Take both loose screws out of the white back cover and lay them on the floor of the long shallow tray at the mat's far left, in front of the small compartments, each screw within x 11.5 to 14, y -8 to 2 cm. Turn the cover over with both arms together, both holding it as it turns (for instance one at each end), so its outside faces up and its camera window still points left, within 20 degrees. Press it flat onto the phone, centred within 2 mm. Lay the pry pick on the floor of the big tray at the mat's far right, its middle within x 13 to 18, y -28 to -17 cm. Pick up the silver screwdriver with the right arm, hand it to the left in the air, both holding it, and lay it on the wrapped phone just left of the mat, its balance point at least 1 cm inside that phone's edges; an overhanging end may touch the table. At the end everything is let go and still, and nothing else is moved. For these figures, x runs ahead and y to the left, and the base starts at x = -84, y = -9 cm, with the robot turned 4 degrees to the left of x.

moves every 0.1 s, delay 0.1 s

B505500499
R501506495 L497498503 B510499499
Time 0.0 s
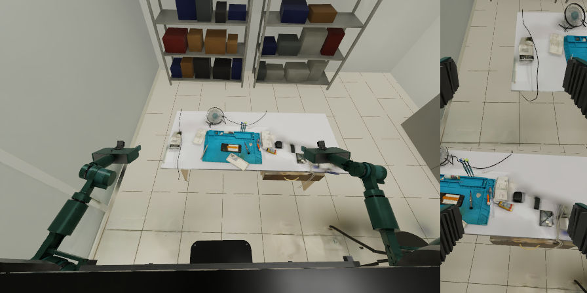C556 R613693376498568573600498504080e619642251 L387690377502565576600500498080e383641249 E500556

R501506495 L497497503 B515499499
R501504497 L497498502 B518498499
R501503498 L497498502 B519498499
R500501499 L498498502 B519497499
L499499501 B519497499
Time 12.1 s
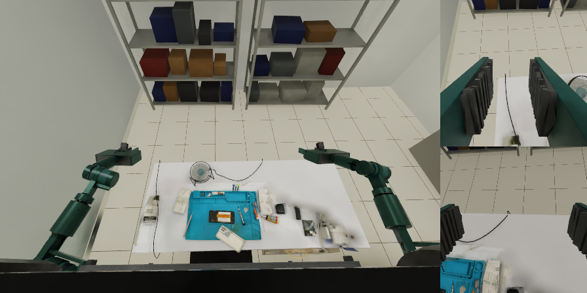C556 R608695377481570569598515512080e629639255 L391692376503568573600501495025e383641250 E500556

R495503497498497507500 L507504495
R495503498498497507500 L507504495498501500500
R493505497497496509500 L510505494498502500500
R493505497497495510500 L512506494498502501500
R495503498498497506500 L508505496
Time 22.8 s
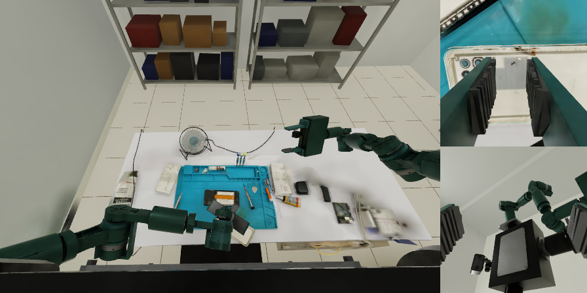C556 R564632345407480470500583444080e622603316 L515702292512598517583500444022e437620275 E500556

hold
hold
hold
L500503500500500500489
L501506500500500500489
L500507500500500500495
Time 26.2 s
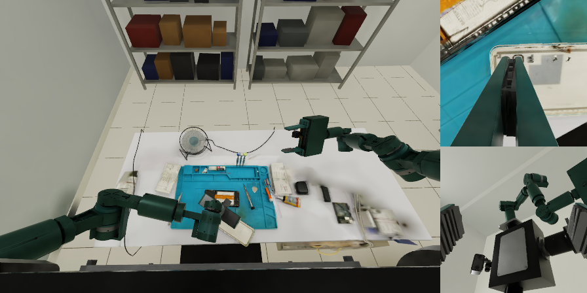C556 R564632345407480470500583444080e622603316 L507699296511598517583500444000e430619285 E500556

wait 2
L503500498500500500522
L506499496500500500522
L506498496500500500515
L506498496
L505499496
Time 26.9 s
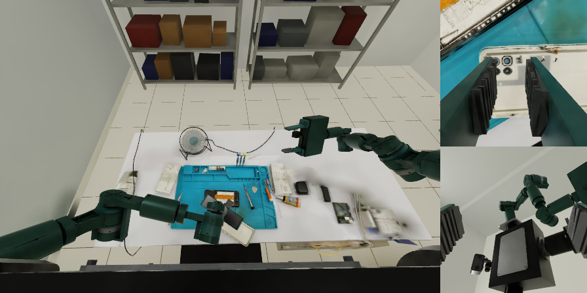C556 R564632345407480470500583444080e622603316 L510698294512598516582499443021e432618284 E500556

L504499497e505495505
L503499498e504494506
L503500499
L503500498
L503499498
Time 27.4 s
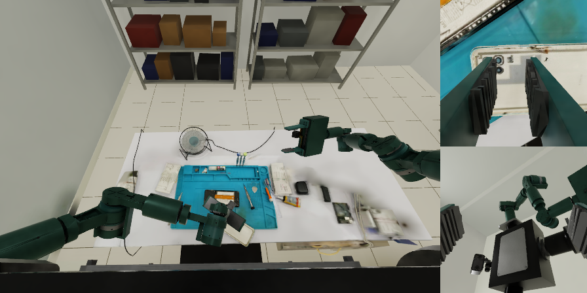C556 R564632345407480470500583444080e622603316 L512697293512598516582500443021e434617285 E500556

L503499498
L503499498
L503500498
L504500498e504495505
L504499498e505494506
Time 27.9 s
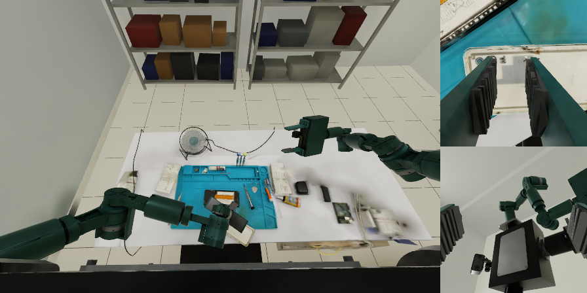C556 R564632345407480470500583444080e622603316 L513697292512598516582500443021e435616284 E500556

L503499499
L503500498
L503499498
hold
hold
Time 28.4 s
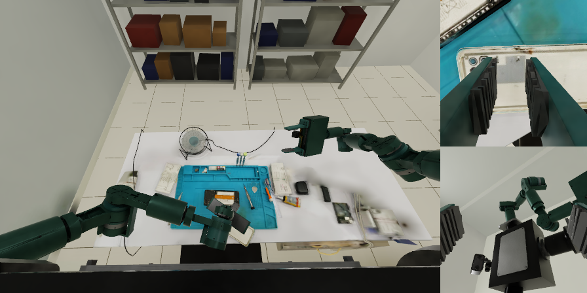C556 R564632345407480470500583444080e622603316 L515696291512598516582500443021e438615285 E500556

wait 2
L501507499500498500500e503502496
L504518498500494500500e508503487
L504519498500493500500e509503485
L502510497500497500500e505502492
L501503499
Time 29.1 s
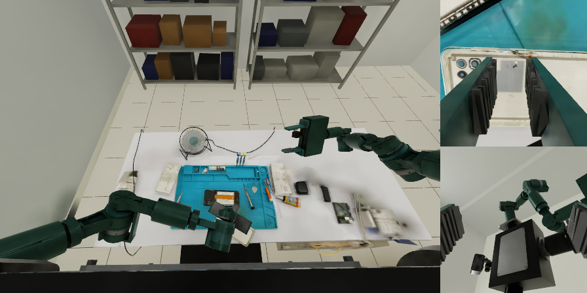C556 R564632345407480470500583444080e622603316 L516702291510598518586500450021e440615282 E500556

hold
hold
hold
L500503499500500500490
L500507499500500500491
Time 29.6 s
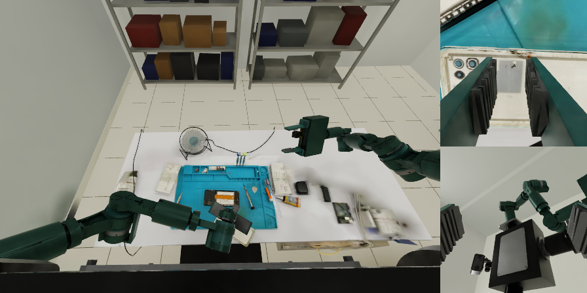C556 R564632345407480470500583444080e622603316 L516702291510598518586500450016e440615281 E500556

L500508499
L500508498
L500507499
L500505500
L500504500e502497504
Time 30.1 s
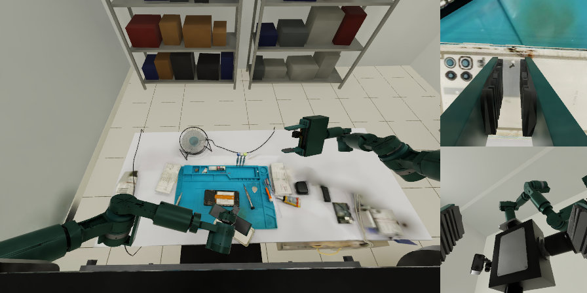C556 R564632345407480470500583444080e622603316 L516706291510598518586500450013e441616280 E500556

L499504500e502496505
L499502500
hold
L500501499500500500487
L500501500500500500487
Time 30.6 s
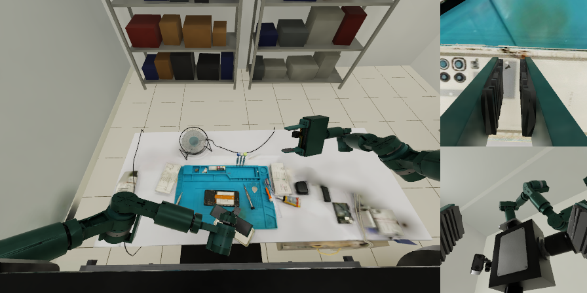C556 R564632345407480470500583444080e622603316 L518706290511598518586499449008e442615281 E500556

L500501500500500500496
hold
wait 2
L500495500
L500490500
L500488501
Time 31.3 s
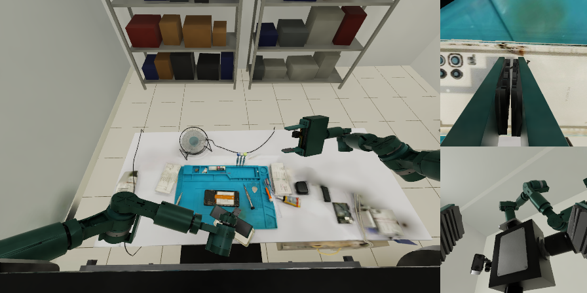C556 R564632345407480470500583444080e622603316 L518705289511598517586499449003e441615281 E500556

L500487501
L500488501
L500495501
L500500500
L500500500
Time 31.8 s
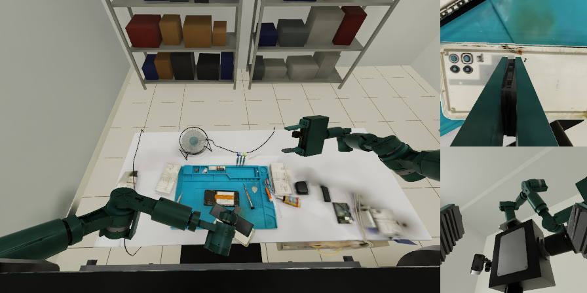C556 R564632345407480470500583444080e622603316 L517700289511598517586499449000e440614284 E500556

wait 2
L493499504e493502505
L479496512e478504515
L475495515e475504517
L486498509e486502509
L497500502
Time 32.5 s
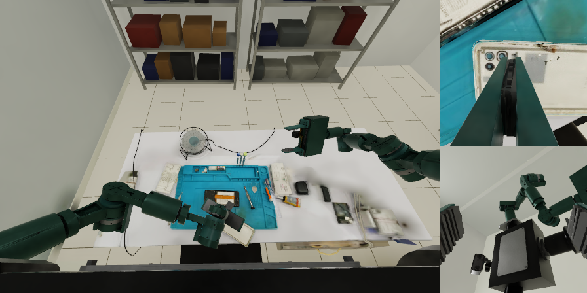C556 R564632345407480470500583444080e622603316 L508699294510598518586500450000e434615288 E500556

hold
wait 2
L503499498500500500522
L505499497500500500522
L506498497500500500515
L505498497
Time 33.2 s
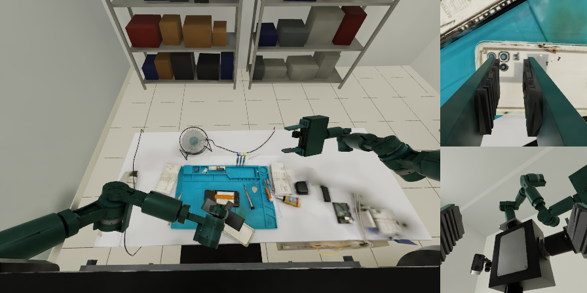C556 R564632345407480470500583444080e622603316 L510698293511598518586500449019e434615288 E500556

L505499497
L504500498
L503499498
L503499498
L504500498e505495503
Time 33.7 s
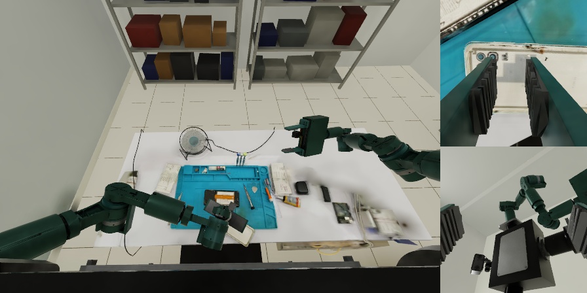C556 R564632345407480470500583444080e622603316 L513698292511598517586499449021e436614287 E500556

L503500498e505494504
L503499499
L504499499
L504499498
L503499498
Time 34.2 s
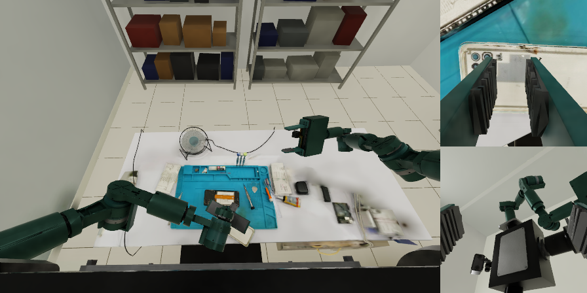C556 R564632345407480470500583444080e622603316 L514697291510598518586500450021e439612287 E500556

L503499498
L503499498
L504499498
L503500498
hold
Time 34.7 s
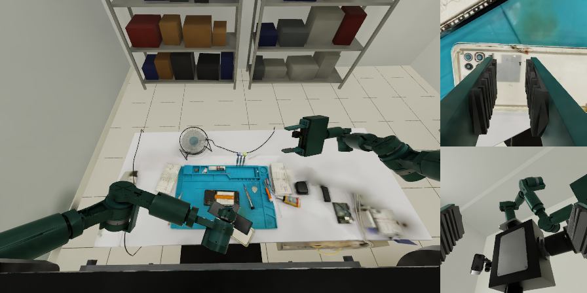C556 R564632345407480470500583444080e622603316 L516697290511598518586500449021e440612287 E500556

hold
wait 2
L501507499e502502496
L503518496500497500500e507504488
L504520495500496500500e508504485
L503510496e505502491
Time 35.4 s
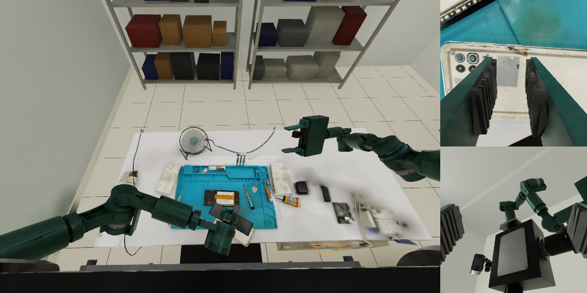C556 R564632345407480470500583444080e622603316 L517701290510598518588500452021e441612284 E500556

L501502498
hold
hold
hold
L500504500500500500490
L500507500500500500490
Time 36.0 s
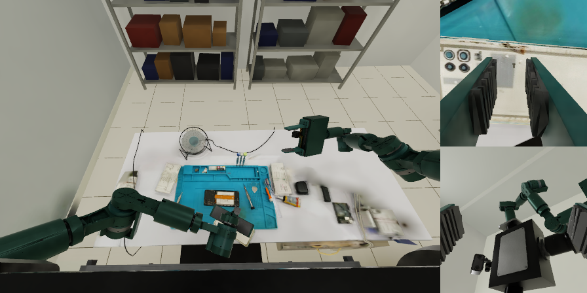C556 R564632345407480470500583444080e622603316 L517703289510598518588500453018e443613282 E500556

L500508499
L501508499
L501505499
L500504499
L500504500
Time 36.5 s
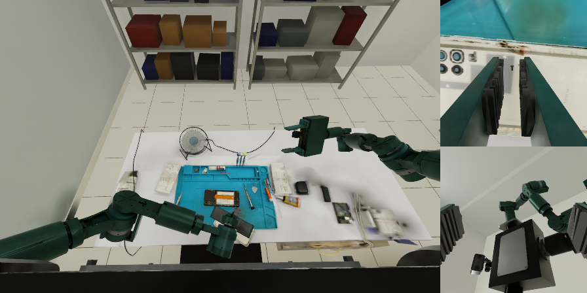C556 R564632345407480470500583444080e622603316 L518706289510598518588500453012e443613281 E500556

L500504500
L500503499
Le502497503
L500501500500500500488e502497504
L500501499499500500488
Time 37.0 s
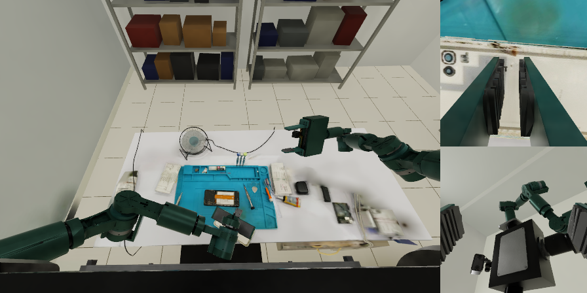C556 R564632345407480470500583444080e622603316 L519706288511598519588499452007e444613281 E500556

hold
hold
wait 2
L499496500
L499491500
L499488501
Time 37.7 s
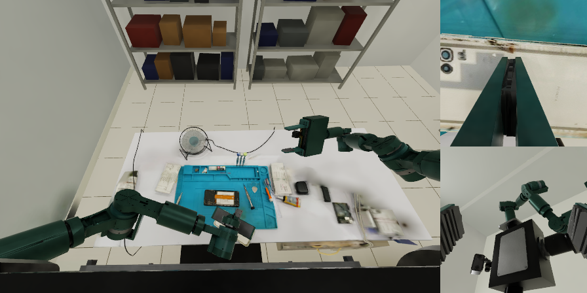C556 R564632345407480470500583444080e622603316 L519705287511598517588499452000e444612281 E500556

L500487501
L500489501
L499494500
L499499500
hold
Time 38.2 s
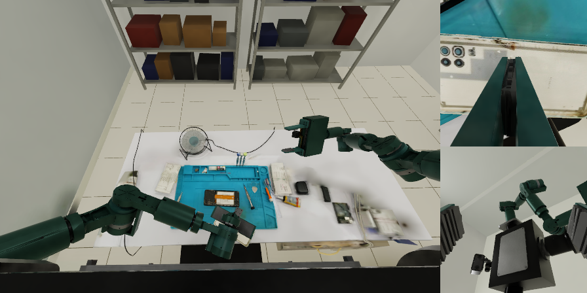C556 R564632345407480470500583444080e622603316 L519700287510598517588499452000e443611284 E500556

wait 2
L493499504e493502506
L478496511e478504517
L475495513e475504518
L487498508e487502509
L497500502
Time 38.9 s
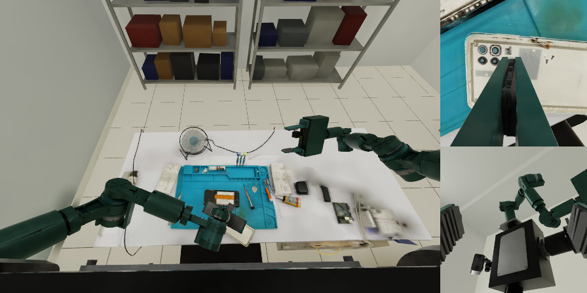C556 R564632345407480470500583444080e622603316 L510699292509598517588500453000e436613289 E500556

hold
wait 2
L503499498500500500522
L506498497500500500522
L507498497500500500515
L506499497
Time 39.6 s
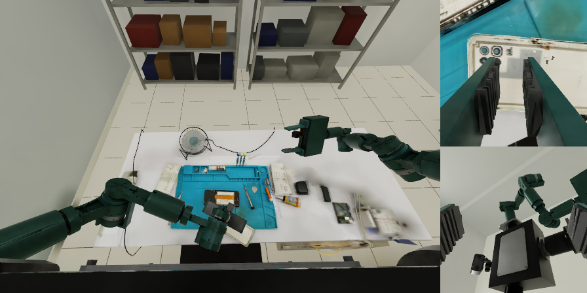C556 R564632345407480470500583444080e622603316 L512698291510598518588500453021e437612289 E500556

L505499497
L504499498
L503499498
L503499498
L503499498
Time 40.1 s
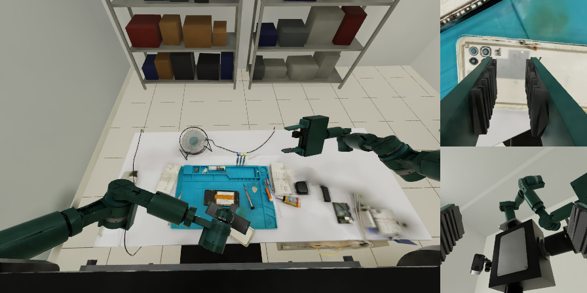C556 R564632345407480470500583444080e622603316 L514698290510598517588500453021e439612288 E500556

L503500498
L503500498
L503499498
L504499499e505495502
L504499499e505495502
